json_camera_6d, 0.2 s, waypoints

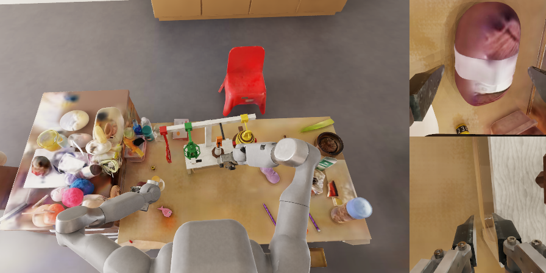R 121 166 1409, -19 29 94, -17 -95 26, 21. L -368 324 1417, -37 20 91, -91 -29 -30, 87. Camera 1451, -1 -46 -89
{"right": {"position": [0.121, 0.166, 1.409], "rotation": [-0.967, 0.105, -0.233, -0.166, -0.951, 0.260], "gripper": 0.021}, "left": {"position": [-0.368, 0.324, 1.417], "rotation": [-0.205, 0.935, -0.290, -0.906, -0.293, -0.304], "gripper": 0.087}}

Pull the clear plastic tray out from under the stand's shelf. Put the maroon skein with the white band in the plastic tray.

{"right": {"position": [0.120, 0.171, 1.421], "rotation": [-0.967, 0.103, -0.233, -0.164, -0.952, 0.259], "gripper": 0.020}, "left": {"position": [-0.375, 0.326, 1.431], "rotation": [-0.206, 0.934, -0.291, -0.904, -0.295, -0.309], "gripper": 0.088}}
